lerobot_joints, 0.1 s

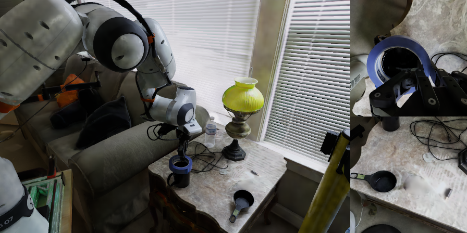R joints 4 51 18 -102 -26 148 77, 585 235 121, -2 0 -100, 64 77 -2, 17. Camera 241 -444 717, 36 82 -45, 91 -41 0
{"j1.pos": 4.0, "j2.pos": 51.2, "j3.pos": 17.7, "j4.pos": -101.7, "j5.pos": -25.7, "j6.pos": 148.2, "j7.pos": 77.3, "grip.pos": 19}

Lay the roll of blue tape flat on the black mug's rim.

{"j1.pos": 4.8, "j2.pos": 51.6, "j3.pos": 16.8, "j4.pos": -101.1, "j5.pos": -26.6, "j6.pos": 149.0, "j7.pos": 77.8, "grip.pos": 0}
